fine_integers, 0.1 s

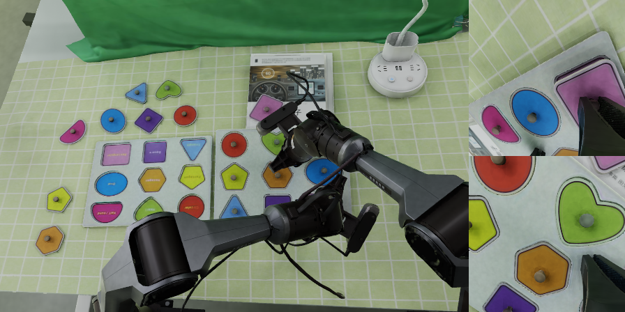R 358 -20 50, 24 18 -96, 62 -79 1, 5. L 244 -85 41, 36 -11 -93, -79 50 -36, 12. Camera 1 -5 837, 41 13 -90, 6 -99 -12
35828,-2017,4969,-28521,-9855,-4347,457,24360,-8483,4142,-13985,24834,-4023,1212

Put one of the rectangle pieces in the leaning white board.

35633,-2178,4575,-28619,-9843,-4153,428,24679,-9031,4498,-14037,24775,-4299,782
